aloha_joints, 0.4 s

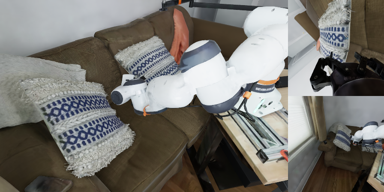R joints 32 97 -54 -96 12 138 63, 438 -397 185, -43 -80 -42, 70 0 -72, 88. Camera 557 460 844, -13 -74 -66, -98 17 0
[0.552, 1.694, -0.947, -1.677, 0.212, 2.411, 1.093, 0.99]

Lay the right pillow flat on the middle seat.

[0.332, 1.753, -0.908, -1.409, -0.029, 2.213, 1.279, 1.00]
